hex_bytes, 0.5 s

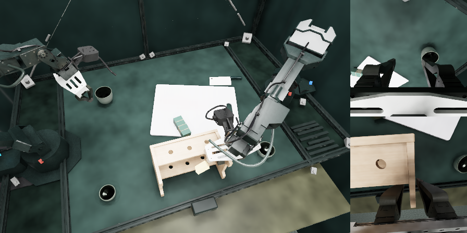R 155 611 293, -5 98 20, 97 0 26, 29. L -293 532 483, 20 96 19, -69 0 72, 55. Camera 705, 0 81 59, 100 -1 0

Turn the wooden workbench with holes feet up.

815806887807C497EB771800800800800800800000
